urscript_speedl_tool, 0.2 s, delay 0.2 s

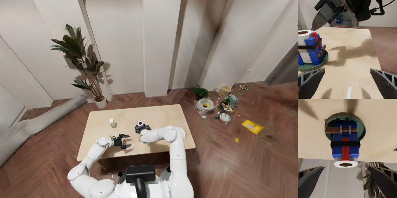R -77 1104 647, -21 64 74, -96 1 -28, 79. L -194 1159 520, 90 36 26, 27 0 -96, 79. Camera 1257, 0 73 68, 100 0 0

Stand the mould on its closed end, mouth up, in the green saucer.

halt
